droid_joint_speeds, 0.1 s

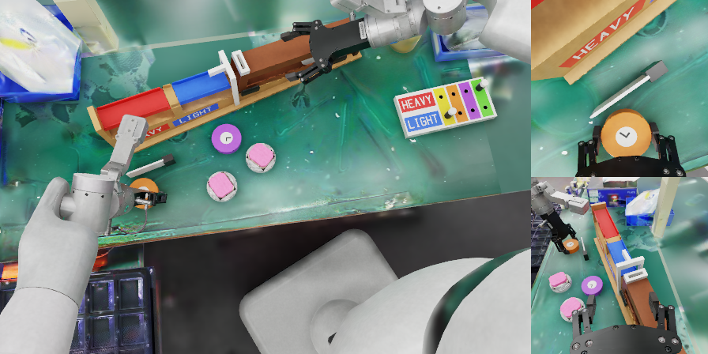R joints 58 64 -72 -93 62 10 35, 500 -124 196, 39 82 -42, 90 -43 1, 70. L joints -92 46 123 -84 -86 42 -8, 476 240 19, 20 -17 -97, -67 -74 -1, 64. Camera 192 124 948, 19 -12 -97, -53 -85 0

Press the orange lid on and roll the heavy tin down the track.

[0.00, 0.00, 0.00, 0.00, 0.00, 0.00, 0.00, 0.00, 0.00, -0.02, 0.00, 0.04, 0.00, 0.01, -0.02, 0.29]
